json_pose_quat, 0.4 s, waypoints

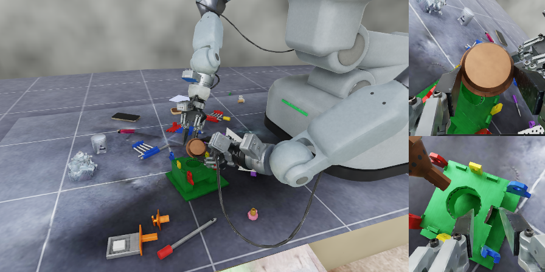R 452 -7 133, 34 37 -86, 62 -78 -9, 30. L 450 115 183, 49 -83 -26, -59 -53 61, 54. Camera 642 747 584, -28 -83 -48, -95 31 0
{"right": {"position": [0.452, -0.007, 0.133], "rotation": [0.126, -0.914, -0.310, -0.228], "gripper": 0.030}, "left": {"position": [0.450, 0.115, 0.183], "rotation": [0.462, 0.782, -0.142, 0.395], "gripper": 0.054}}

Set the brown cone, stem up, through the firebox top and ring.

{"right": {"position": [0.441, -0.004, 0.149], "rotation": [0.192, -0.804, -0.468, -0.313], "gripper": 0.032}, "left": {"position": [0.445, 0.110, 0.172], "rotation": [0.581, 0.744, 0.029, 0.329], "gripper": 0.013}}
